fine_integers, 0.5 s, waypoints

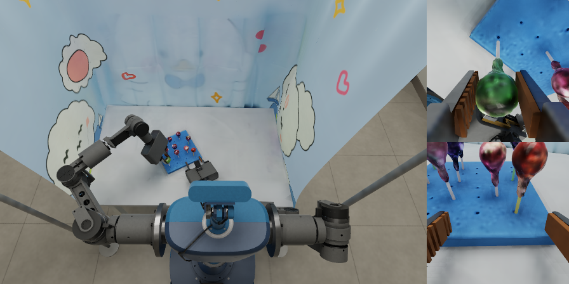R 403 106 39, 84 43 -34, 45 -89 -1, 68. L 384 234 97, -14 -37 -92, 96 -29 -3, 26. Camera -174 26 1229, 50 -2 -86, 0 -100 2
40338,10594,3948,-23046,-5471,-16172,6800,38422,23425,9691,23095,17229,-4966,2601

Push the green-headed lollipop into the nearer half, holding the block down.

39268,15785,4666,-22437,-7214,-15168,6800,38413,23416,9695,23091,17231,-4974,976
